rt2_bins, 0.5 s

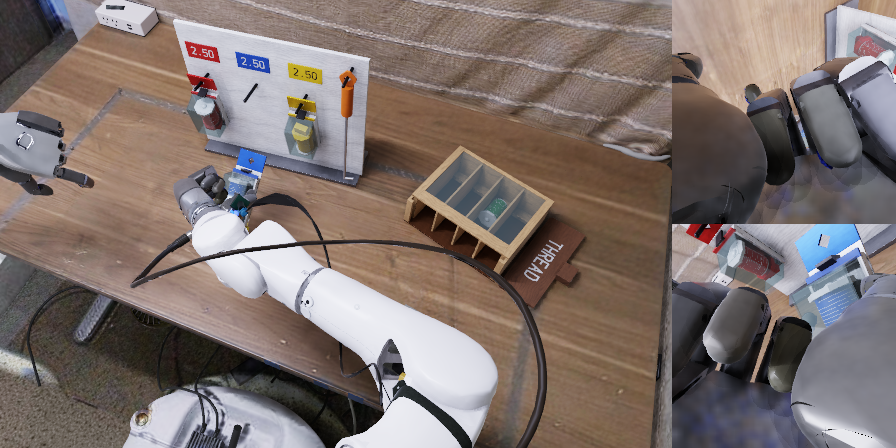R 573 36 128, 87 -13 -47, -9 -99 11, 47, tips -17 -138 238, -16 -194 238, 4 -138 136, 28 -137 128, 37 -151 114. L 446 289 184, 28 20 -94, 57 -82 0, 42, tips -58 143 222, -55 192 223, -24 140 125, -1 144 121, 16 150 113. Camera 84 -330 901, 52 18 -84, 33 -94 0

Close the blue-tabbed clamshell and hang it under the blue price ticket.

0 142 138 147 125 54 137 163 128 128 128 128 128 128 128 128 128 128 128 128 128 128 128 128 128 128 128 128 128 136 128 128 128 128 128 128 128 128 128 128 128 128 128 128 128
